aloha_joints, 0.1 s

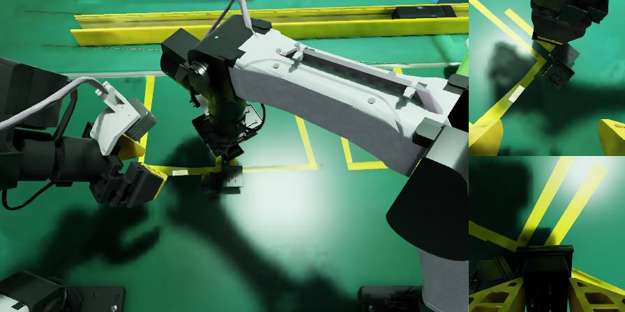R joints 50 127 112 -73 2 19, 287 25 81, 4 0 -100, 52 -86 2, 28. L joints -19 62 46 -46 30 18, 213 149 155, 24 -60 -76, -74 -62 26, 69. Camera 52 13 563, 39 0 -92, 0 -100 0
[-0.337, 1.079, 0.811, -0.801, 0.516, 0.311, 0.74, 0.867, 2.224, 1.954, -1.271, 0.037, 0.329, 0.29]

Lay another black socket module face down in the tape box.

[-0.438, 1.156, 0.885, -0.823, 0.425, 0.314, 0.75, 0.807, 2.089, 1.830, -1.242, 0.035, 0.319, 0.00]
